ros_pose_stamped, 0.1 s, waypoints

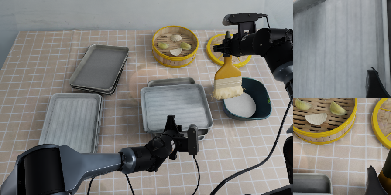R 471 -284 237, 64 6 -76, 10 -99 2, 29. L 242 -122 64, 56 -45 -69, -79 -5 -61, 24. Camera -3 -2 727, 50 -1 -86, -2 -100 0
right_pose: {position: {x: 0.4706, y: -0.2838, z: 0.2375}, orientation: {x: -0.938, y: -0.051, z: -0.343, w: 0.011}}
right_gripper: {position: 0.0292}
left_pose: {position: {x: 0.2418, y: -0.1219, z: 0.0645}, orientation: {x: -0.613, y: 0.687, z: -0.385, w: 0.066}}
left_gripper: {position: 0.0238}

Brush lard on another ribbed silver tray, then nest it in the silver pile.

right_pose: {position: {x: 0.4520, y: -0.1756, z: 0.2287}, orientation: {x: -0.910, y: -0.250, z: -0.321, w: 0.074}}
right_gripper: {position: 0.0000}
left_pose: {position: {x: 0.2444, y: -0.1251, z: 0.0661}, orientation: {x: -0.615, y: 0.684, z: -0.388, w: 0.059}}
left_gripper: {position: 0.0126}
